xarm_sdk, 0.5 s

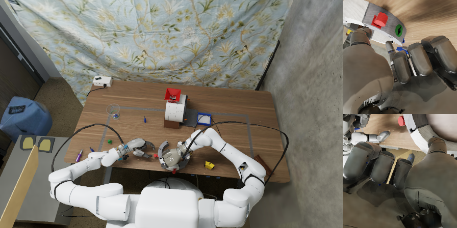R 339 47 80, 34 36 -87, 58 -81 -10, 40, tips -39 -148 235, -35 -198 235, -9 -152 134, 12 -153 130, 32 -157 124. L 394 144 73, -18 -69 -70, 96 -28 4, 34, tips -55 147 228, -55 193 229, -23 155 127, -2 156 126, 18 164 119. Camera -106 5 1329, 54 2 -84, 6 -100 1
right.set_servo_cartesian([338.9, 47.3, 80.1, -173.1, -29.2, 32.5])
right.set_gripper_position(354)
right.move_thumb(-39.4, -147.7, 234.9)
right.move_index(-35.5, -197.9, 235.4)
right.move_middle(-9.4, -151.7, 133.9)
right.move_ring(11.9, -153.3, 129.6)
right.move_little(31.9, -156.6, 123.7)
left.set_servo_cartesian([393.7, 143.8, 72.5, 176.9, 45.1, 71.2])
left.set_gripper_position(301)
left.move_thumb(-55.4, 146.9, 227.6)
left.move_index(-54.9, 192.8, 229.2)
left.move_middle(-23.0, 155.4, 127.5)
left.move_ring(-2.0, 156.2, 125.9)
left.move_little(18.4, 164.2, 119.5)

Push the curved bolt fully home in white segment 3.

right.set_servo_cartesian([341.2, 58.0, 79.9, -176.1, -30.0, 38.0])
right.set_gripper_position(380)
right.move_thumb(-38.9, -148.5, 234.7)
right.move_index(-35.4, -197.7, 235.4)
left.set_servo_cartesian([393.7, 143.8, 72.5, 176.7, 45.2, 71.2])
left.set_gripper_position(294)
left.move_middle(-23.0, 155.3, 127.6)
